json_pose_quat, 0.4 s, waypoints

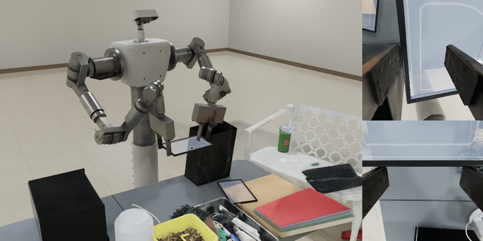R 452 -213 306, 0 11 -99, 98 -20 -2, 78. L 494 1 318, -10 -21 -97, -18 -96 22, 45. Camera 1660 -1196 1020, -70 63 -34, 67 74 0
{"right": {"position": [0.452, -0.213, 0.306], "rotation": [0.043, -0.773, -0.631, -0.037], "gripper": 0.078}, "left": {"position": [0.494, 0.001, 0.318], "rotation": [0.107, 0.989, -0.096, -0.039], "gripper": 0.045}}

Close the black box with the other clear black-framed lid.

{"right": {"position": [0.417, -0.146, 0.345], "rotation": [0.080, -0.769, -0.630, -0.065], "gripper": 0.077}, "left": {"position": [0.459, 0.064, 0.359], "rotation": [0.103, 0.986, -0.097, -0.093], "gripper": 0.043}}
